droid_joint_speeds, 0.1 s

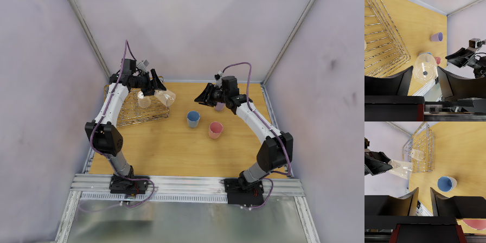R joints 21 91 79 -21 -28 41, 380 -58 252, 53 69 -49, 17 -66 -73, 33. L joints -6 101 103 -48 36 -25, 419 151 280, 49 -64 -58, -13 -72 68, 69. Camera -170 16 945, 52 1 -86, 3 -100 0

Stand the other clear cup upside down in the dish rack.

[0.12, 0.49, 0.79, -0.73, 0.41, -0.54, 0.61, -0.10, 0.48, 0.94, -0.57, -0.64, 0.42, 0.68]
